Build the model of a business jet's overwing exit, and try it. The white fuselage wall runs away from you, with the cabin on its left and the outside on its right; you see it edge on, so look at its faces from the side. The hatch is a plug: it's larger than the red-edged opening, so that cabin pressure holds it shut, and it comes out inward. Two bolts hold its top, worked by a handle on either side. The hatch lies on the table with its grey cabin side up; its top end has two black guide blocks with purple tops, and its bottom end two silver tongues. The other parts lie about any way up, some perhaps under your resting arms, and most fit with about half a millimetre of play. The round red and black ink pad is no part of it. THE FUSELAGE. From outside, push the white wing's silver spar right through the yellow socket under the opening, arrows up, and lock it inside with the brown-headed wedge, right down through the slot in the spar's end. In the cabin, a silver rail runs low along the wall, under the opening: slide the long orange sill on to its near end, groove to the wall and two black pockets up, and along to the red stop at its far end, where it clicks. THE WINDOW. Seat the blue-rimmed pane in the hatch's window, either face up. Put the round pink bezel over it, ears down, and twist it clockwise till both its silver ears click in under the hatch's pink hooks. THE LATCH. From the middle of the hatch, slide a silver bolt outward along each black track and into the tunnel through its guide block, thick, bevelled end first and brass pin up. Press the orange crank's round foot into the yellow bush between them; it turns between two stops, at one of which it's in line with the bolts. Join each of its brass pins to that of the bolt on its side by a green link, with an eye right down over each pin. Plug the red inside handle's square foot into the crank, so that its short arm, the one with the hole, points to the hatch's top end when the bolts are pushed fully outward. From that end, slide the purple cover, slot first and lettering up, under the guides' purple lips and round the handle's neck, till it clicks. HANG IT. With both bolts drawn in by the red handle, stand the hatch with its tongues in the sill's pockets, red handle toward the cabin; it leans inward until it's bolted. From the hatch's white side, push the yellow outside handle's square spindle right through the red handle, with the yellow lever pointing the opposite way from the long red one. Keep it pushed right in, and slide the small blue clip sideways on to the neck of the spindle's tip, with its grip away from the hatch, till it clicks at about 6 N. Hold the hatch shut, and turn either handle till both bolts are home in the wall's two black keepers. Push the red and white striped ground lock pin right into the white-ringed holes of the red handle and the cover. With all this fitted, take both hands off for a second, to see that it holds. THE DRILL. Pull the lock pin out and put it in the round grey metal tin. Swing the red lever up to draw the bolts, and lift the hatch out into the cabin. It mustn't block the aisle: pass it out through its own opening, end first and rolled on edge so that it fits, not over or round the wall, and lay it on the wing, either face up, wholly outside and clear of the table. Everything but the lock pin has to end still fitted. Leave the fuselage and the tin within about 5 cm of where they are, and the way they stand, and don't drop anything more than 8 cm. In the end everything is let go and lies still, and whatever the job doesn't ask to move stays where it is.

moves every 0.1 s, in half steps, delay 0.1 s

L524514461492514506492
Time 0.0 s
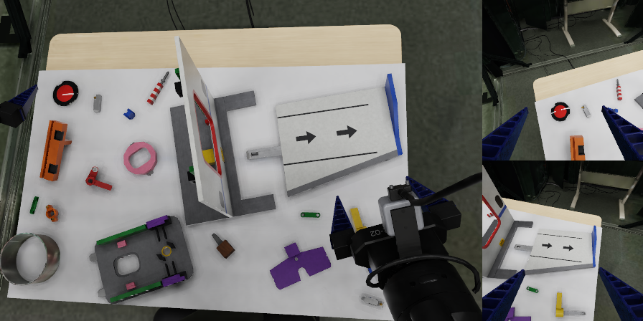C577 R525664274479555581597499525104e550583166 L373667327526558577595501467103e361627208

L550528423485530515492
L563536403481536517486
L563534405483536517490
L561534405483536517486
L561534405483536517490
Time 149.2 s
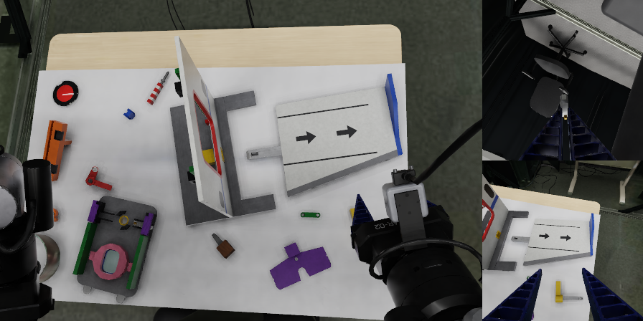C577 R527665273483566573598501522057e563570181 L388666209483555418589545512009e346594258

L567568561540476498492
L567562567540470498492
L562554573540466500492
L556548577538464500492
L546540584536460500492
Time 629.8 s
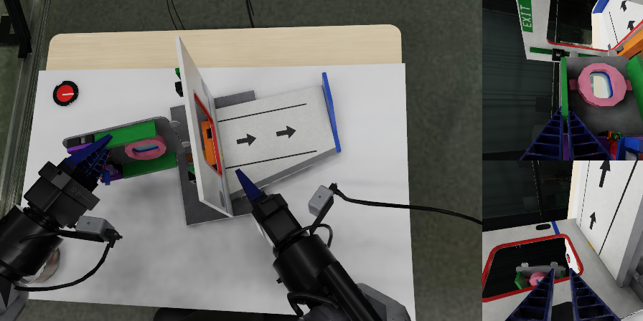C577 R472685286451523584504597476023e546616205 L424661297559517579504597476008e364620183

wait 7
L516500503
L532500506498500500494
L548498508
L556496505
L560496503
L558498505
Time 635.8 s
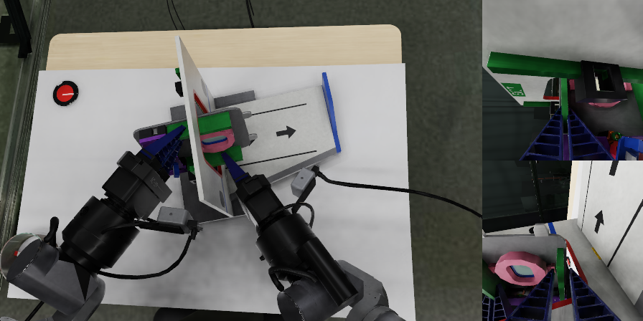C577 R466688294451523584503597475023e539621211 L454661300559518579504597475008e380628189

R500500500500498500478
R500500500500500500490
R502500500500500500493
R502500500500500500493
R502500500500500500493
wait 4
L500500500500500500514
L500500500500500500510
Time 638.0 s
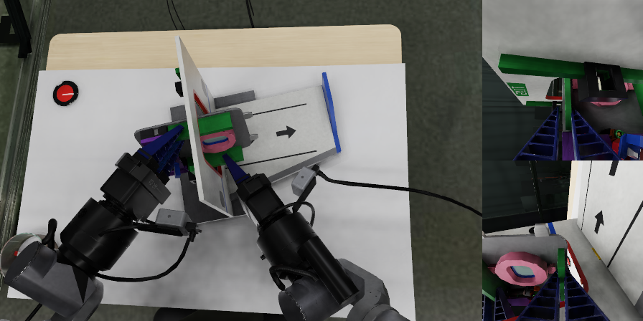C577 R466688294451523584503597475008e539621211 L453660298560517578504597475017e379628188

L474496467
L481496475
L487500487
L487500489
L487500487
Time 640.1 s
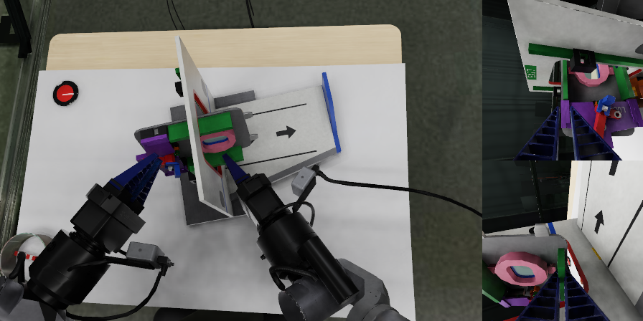C577 R466688294451523584502597475008e540621211 L445658287559518579504597475017e375620176

R516502507502500496493 L483494477
R512502505 L483494479
R514502507 L479496485496496496500
R518502509 L475498489494492494500
R520500509500502498493 L473500489492492492500
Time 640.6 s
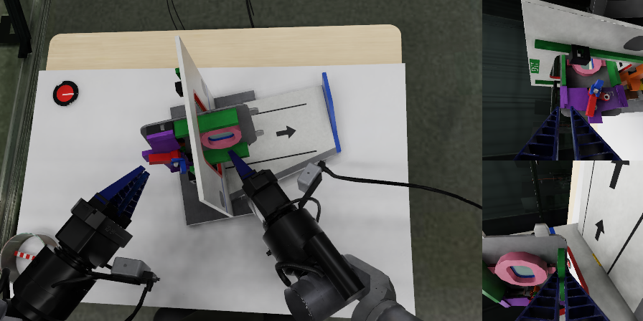C577 R469688296451523584503597475008e541620213 L440657282558518579505596474017e374616170

R516500507 L476498491492492492500
R518500507 L474498497492492492500
R520502509 L472502501489490489500
R522502509 L470504504489488489500
R520500507 L472504503490488491500
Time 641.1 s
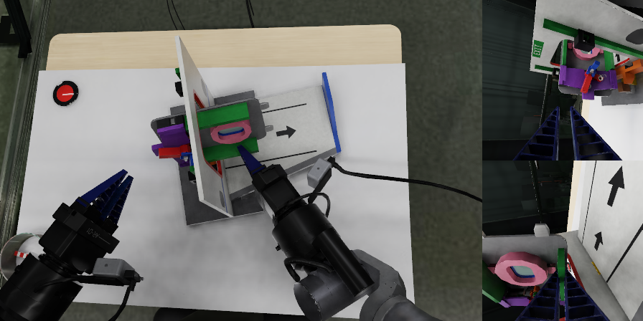C577 R473688298452524585503597475008e542619214 L433657281553521582515593467017e373612167

R524500505 L472502503490488491500
R528500507 L472502503489488489500
R530502506 L470504504487488489500
R528502505 L474502503490490491500
R526502505 L474500503490490491500
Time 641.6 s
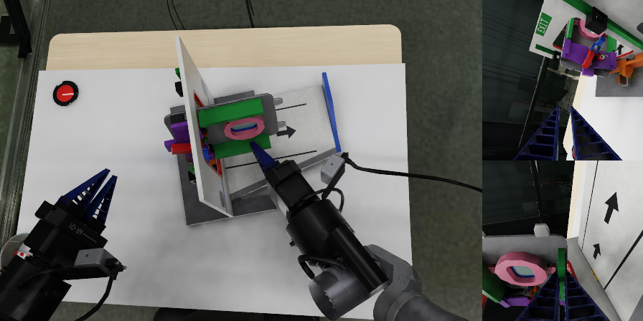C577 R478688300452524585503597475008e544617215 L426658282547524585526588460017e373610165

R528502505 L472504503489488489500
R530500506 L470502504489488489500
R528502505 L472504503489490489500
R528500505 L474502503490490491500
R530500504 L472502503488488491500
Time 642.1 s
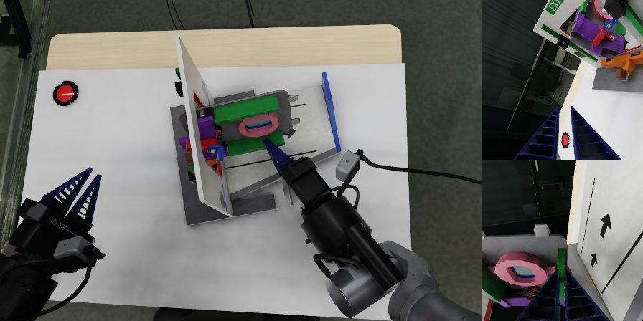C577 R485688301452524585503597475008e547615217 L418659283541529587539580455017e371609164

R532500506 L472500505489488489500
R528502505 L474502505489490489500
R528502505 L472504503489490489500
R530500504 L472502503490488491500
R532500506 L470502504490488491500
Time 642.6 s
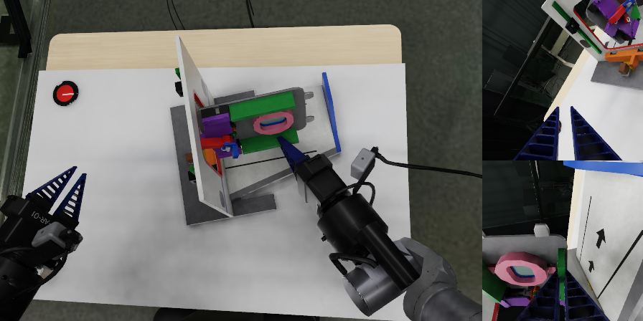C577 R491688302452524585503597475008e548613218 L411660284535534587551571452017e368607164

R528500507 L474502503489490489500
R526500505 L474502503490490491500
R526500503498502498493 L474502505490488491500
R526500501496502498493 L472500505489488489500
R522498501496500498493 L474500503489490489500
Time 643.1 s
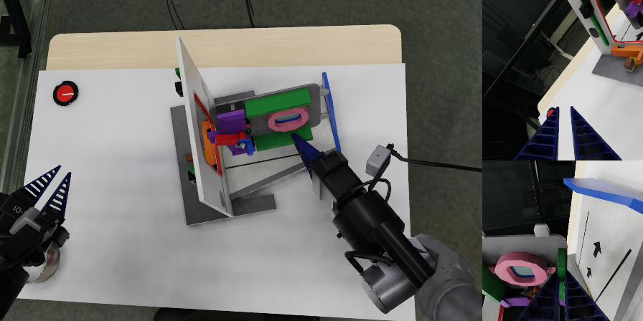C577 R497688303453525585504596474008e550611219 L404661284529540587563561451017e365606165

R514496499488502499493 L474500505492490490500
R506496498482502499493 L472500507490490491500
R500490496482502499493 L472502505489488489500
R502492494484502499493 L474498507492490490500
R502492494484502499493 L474502505489490489500e463492518
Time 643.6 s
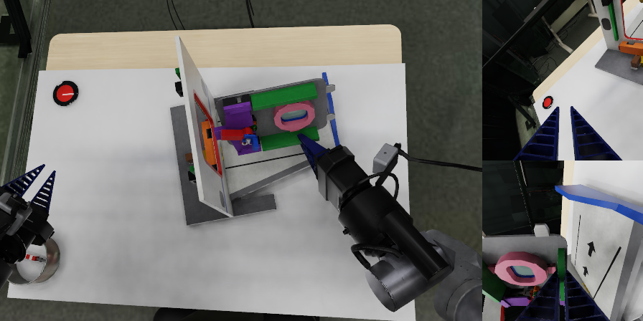C577 R499688302454536581504592462008e556605218 L397662285525546585573550452017e360604166

R502494494482502499493 L472500507489490489500e455490522
R500490496480502499493 L472500507492490490500
R500490496482502499493e513482483 L476500505492490490500
R500490496484502499493e511486481 L476502505490490491500e461488524
R504492494482502499493 L474500507490488491500e453484530
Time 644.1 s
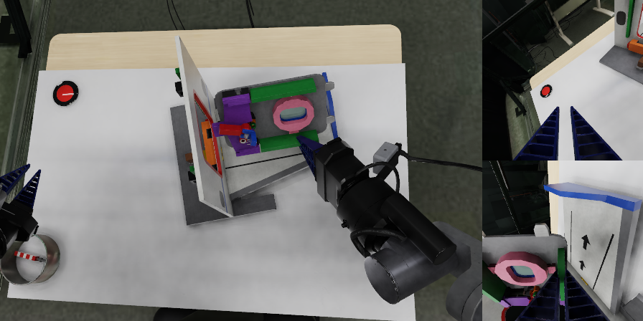C577 R499687300456550575505584446008e560599216 L390663285521552583582537456017e353602170

R504492496482502499493 L474500507490490491500
R502492496484502499493 L478500505492492490500
R502492496484504499493 L474500505492490490500
R500490496482504501493 L472502505489488489500
R506488498482506499493 L472500507490488491500e454472536
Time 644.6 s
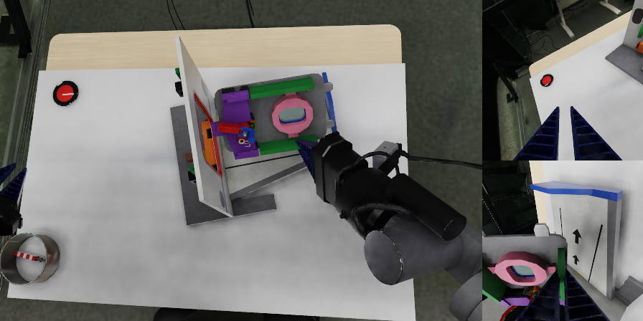C577 R499686298457562566505574433008e560600209 L383664286518558579589525461017e344598176

R506490502484504499493 L474500507492490490500e452468540
R502490500484504499493 L478502505492492490500
R502494498482502499493 L474504503490490491500
R500492498484502499493 L472502505490490493500e466468536
R502494498486502499493 L474502505492492492500e460460542
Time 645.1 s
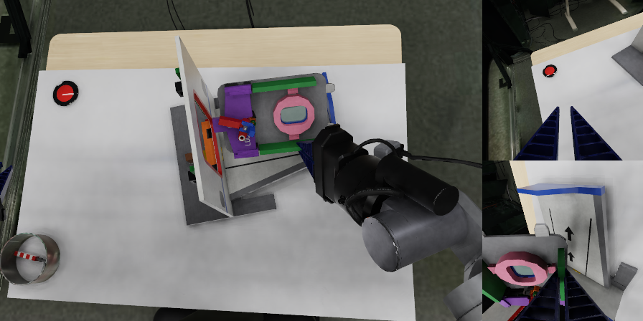C577 R499685297460573555503561421008e557604204 L376664287516564575594513469017e335592183

R500494500490500499493 L484502503494496494500
R502496502490500499493 L486504503494494494500
R502496502490502499493 L484502505494492494500
R502496502490502499493 L482502505494494494500e478468533
R502498502492500498493 L484502503494496494500
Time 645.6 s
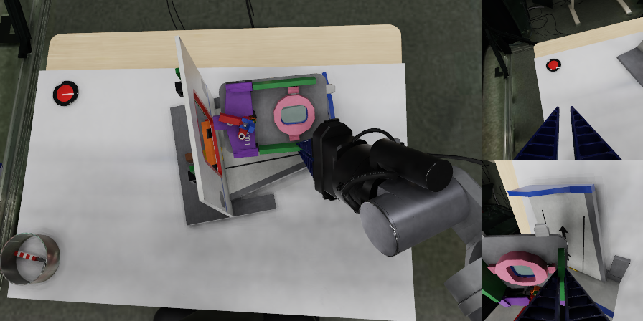C577 R499684296462579548502553415008e557603208 L372665287515568572597506475017e328584191

R502498502492500500493 L486502503494496496500
R502500500492500500493 L488502503496496496500
R504500500492500498493 L490504501496496496500
R504500500492500498493 L490504499496496496500
R504500500 L494502500
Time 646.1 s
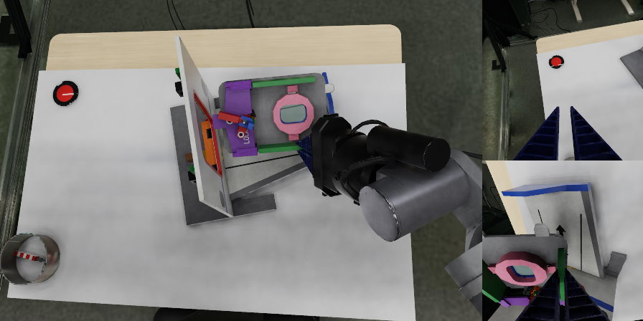C577 R499683296462582542503547412008e558603212 L368665288515570570598501478017e325577197

R504502500482498497493
R504504498468494498493
R506500510466492498493
R510504509466492496494
R506504510466492496493
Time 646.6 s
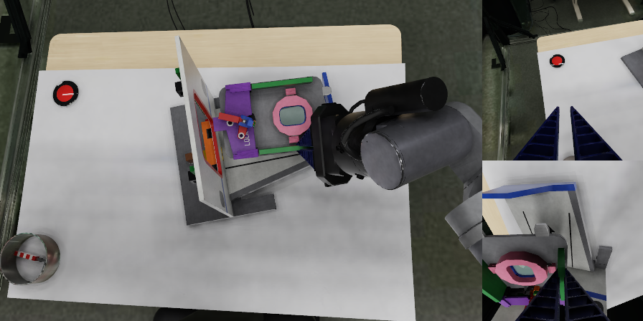C577 R499684295461590521508525404008e557602224 L368665288515571569598501479017e324576198

R505504510466492498493
R505504510480496499493
R506504508480496497493
R506506502470494498493
R503502510478496499493
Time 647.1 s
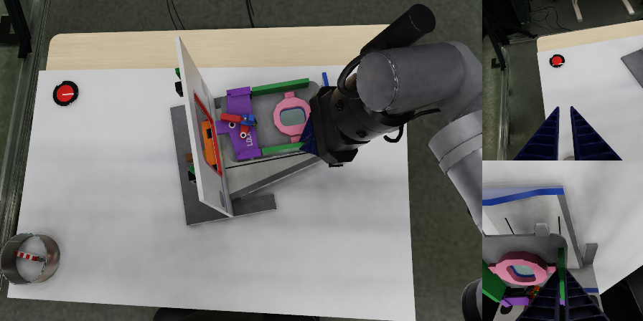C577 R500686296463593495515500401008e549602241 L368665288515571569598500479017e324576198

R506504510478498497493
R506506502470494498493
R502500506478496499493
R504498506490502499493
R506500500
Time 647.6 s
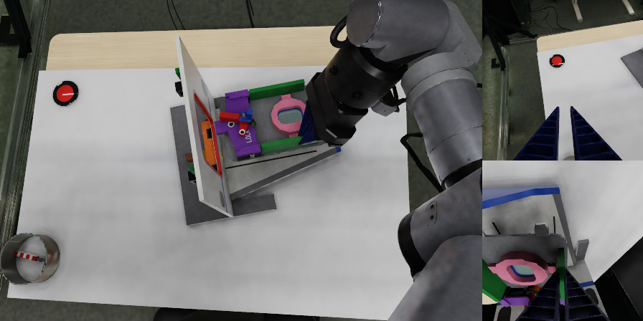C577 R500686298464590476519481403008e537601256 L368665288515571569598500479017e324576198

hold
hold
hold
R502506498
R500512500
R500514500
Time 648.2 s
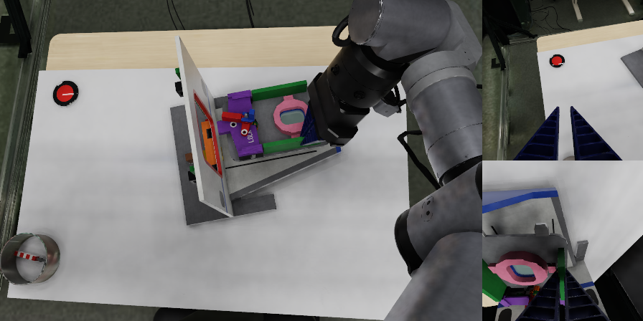C577 R501687297464590475518480404008e536601256 L368665288515571569598500479017e324576198

R500512500
R502512500
R502510500
R502508500
R502508502
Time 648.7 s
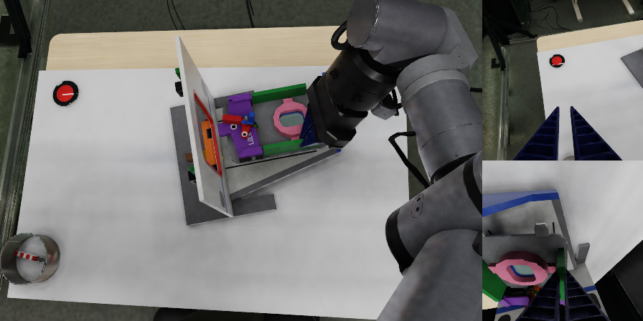C577 R500690297464590475518480404008e534602257 L368665288515571569598500479017e324576198

R500510500
R502510500
R502510500
R502510500
R500510500
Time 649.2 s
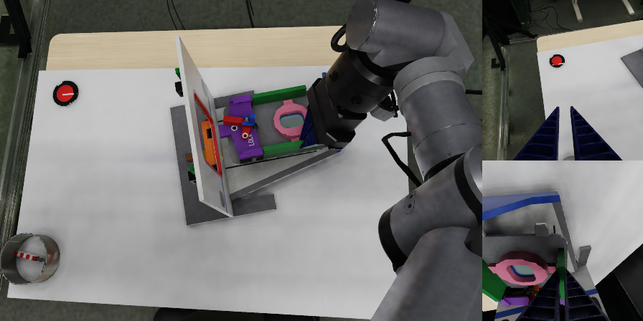C577 R500692297464590475518480404008e533602258 L368665288515571569598500479017e324576198

R502512500
R502510500
R502506502
hold
hold
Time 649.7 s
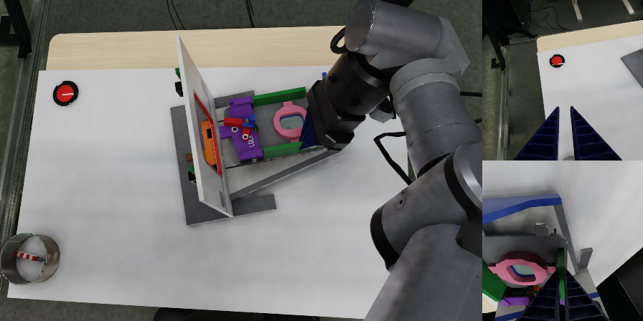C577 R500694297464590475518480404008e531603258 L368665288515571569598500479017e324576198

hold
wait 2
R500504500
R500506500
R500508498
R502508500
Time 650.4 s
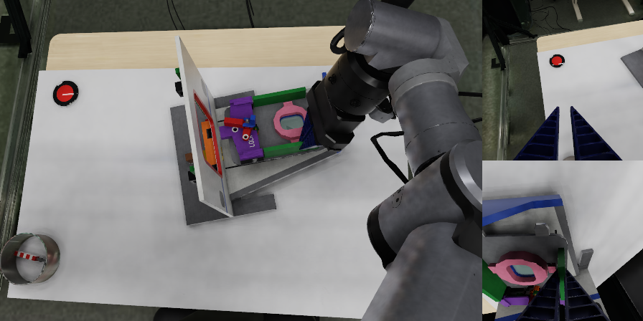C577 R500695297464590475518480404008e530603259 L368665288515571569598500479017e324576198

R500508500
R500508500
R502508498
R500500500
R500500500
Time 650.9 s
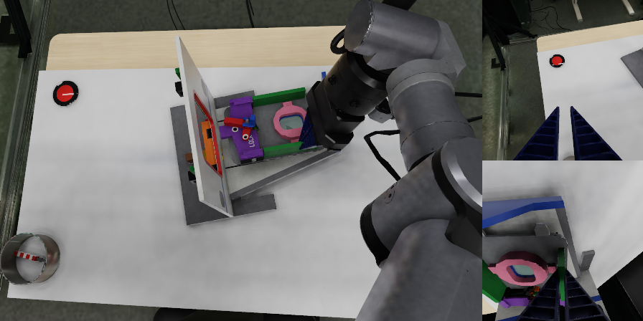C577 R500696298464590475518480404008e529603260 L368665288515571569598500479017e324576198

hold
hold
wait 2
R502502500500500500516
R502500500500500500516
R500500500500500500513
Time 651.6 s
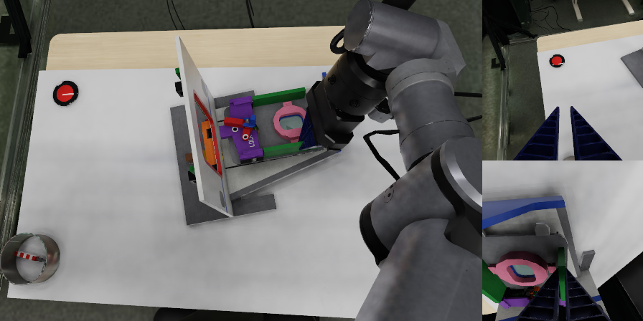C577 R500696298464590475518480404015e529603260 L368665288515571569598500479017e324576198

hold
hold
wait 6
R508480506
R517458511
R523448515
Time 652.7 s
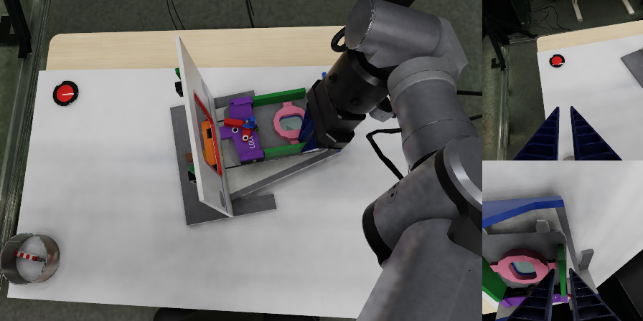C577 R501694298464590475518480404023e530602259 L368665288515571569598500479017e324576198

R521448515
R532444504
R544440494
R561444473
R570446460
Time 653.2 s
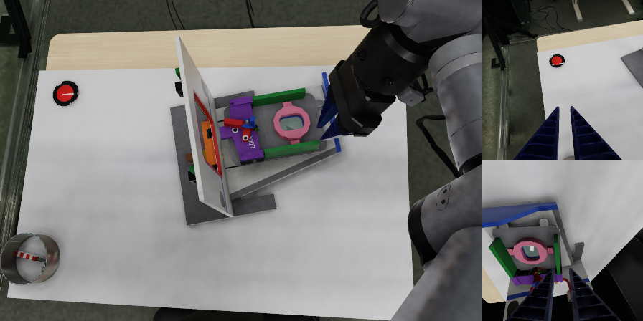C577 R510679299464590475518481404023e540596257 L368665288515571569598500479017e324576198

R576446454
R574444454
R543468472
R514490491
hold
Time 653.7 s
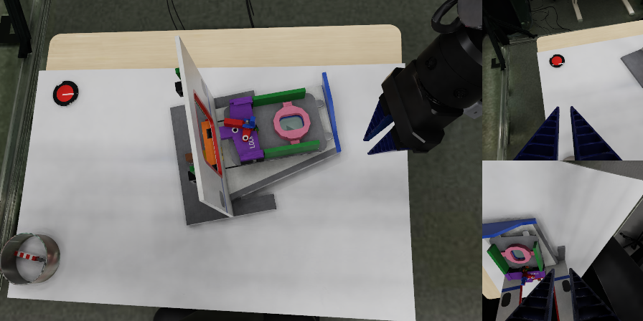C577 R526668290465590475518480404023e554590247 L368665288515571569598500479017e324576198

hold
hold
hold
hold
hold
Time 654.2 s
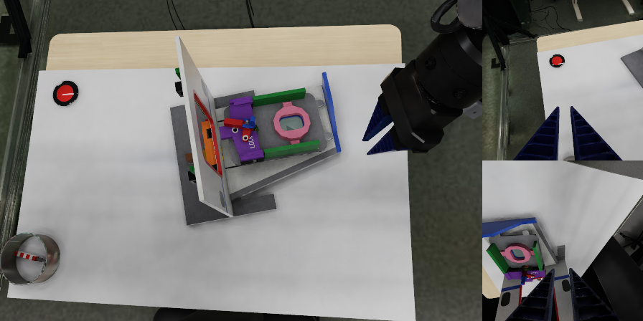C577 R525668290464590475518480404023e553590247 L368665288515571569598500479017e324576198

hold
hold
hold
hold
hold
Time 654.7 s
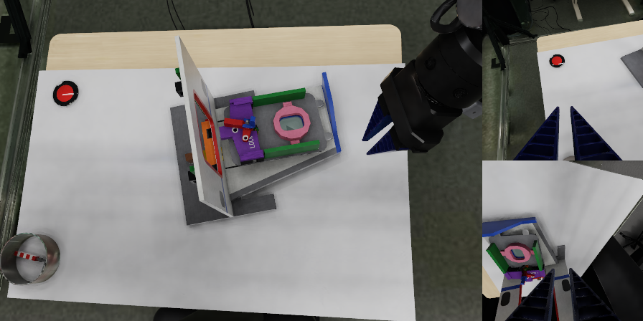C577 R525668290464590475518480404023e553590247 L368665288515571569598500479017e324576198

hold
hold
hold
hold
hold
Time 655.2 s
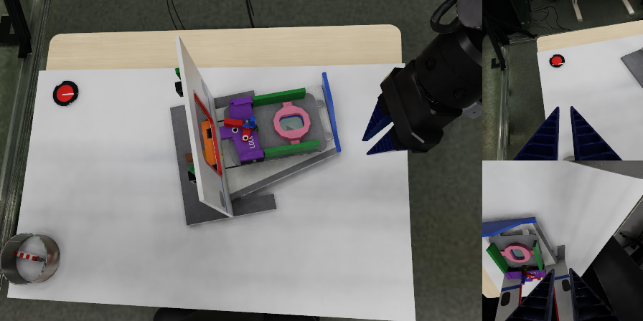C577 R525668290464590475518480404023e553590247 L368665288515571569598500479017e324576198

done
